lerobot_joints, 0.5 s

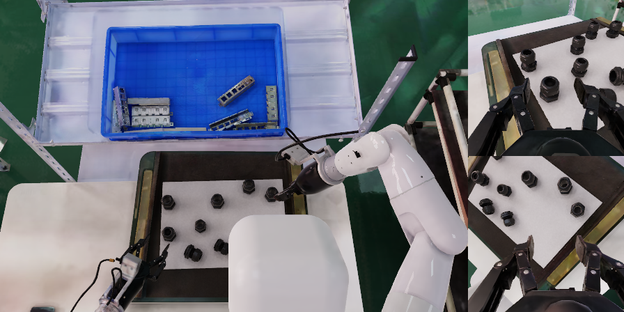R joints 108 -60 -74 57 -83 -83 78, 479 -117 286, 9 38 -92, 65 -73 -23, 56. L joints 1 60 -12 -63 42 50 34, 366 261 143, 84 -39 -38, -42 -91 0, 62. Camera 69 30 1441, 41 0 -91, 0 -100 0
{"right_j1.pos": 107.6, "right_j2.pos": -60.3, "right_j3.pos": -74.0, "right_j4.pos": 57.0, "right_j5.pos": -83.4, "right_j6.pos": -82.6, "right_j7.pos": 77.8, "right_grip.pos": 60, "left_j1.pos": 1.5, "left_j2.pos": 59.8, "left_j3.pos": -11.9, "left_j4.pos": -62.6, "left_j5.pos": 41.7, "left_j6.pos": 50.0, "left_j7.pos": 34.0, "left_grip.pos": 66}

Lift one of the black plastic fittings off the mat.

{"right_j1.pos": 108.6, "right_j2.pos": -60.8, "right_j3.pos": -76.9, "right_j4.pos": 56.0, "right_j5.pos": -81.8, "right_j6.pos": -81.3, "right_j7.pos": 77.9, "right_grip.pos": 58, "left_j1.pos": -0.5, "left_j2.pos": 60.6, "left_j3.pos": -11.8, "left_j4.pos": -58.4, "left_j5.pos": 41.7, "left_j6.pos": 52.3, "left_j7.pos": 36.1, "left_grip.pos": 66}
